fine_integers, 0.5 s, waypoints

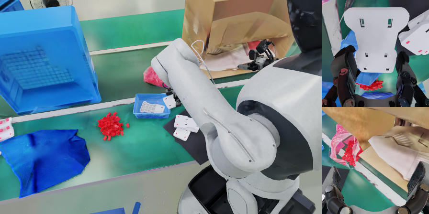R 358 -348 215, 94 24 -24, 25 -97 -1, 120. L 443 30 93, 5 3 -100, -97 24 -4, 68. Camera -57 514 976, 46 -37 -81, -62 -79 0
35820,-34834,21484,-23429,-2849,-18258,12020,44287,3010,9260,-19077,24227,-95,6829

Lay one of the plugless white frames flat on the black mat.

35820,-34834,21484,-23429,-2849,-18258,12020,37397,-5607,5486,-19604,23841,-38,4458
